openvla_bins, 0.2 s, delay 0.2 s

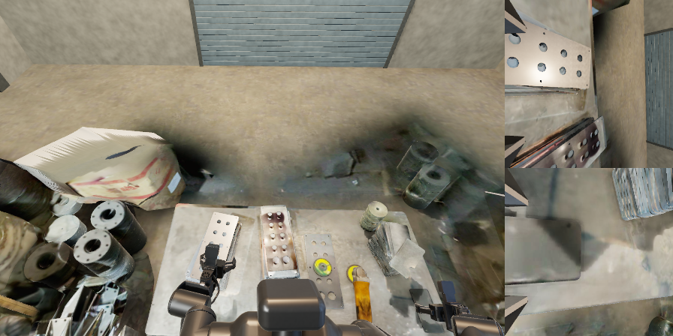R 758 602 1124, 1 26 96, 100 0 -2, 98. L -134 373 1112, 15 -21 97, 99 12 -13, 107. Camera 1264, 0 -65 -76

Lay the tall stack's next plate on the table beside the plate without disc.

126 99 97 129 142 146 235 128 128 128 128 128 128 255
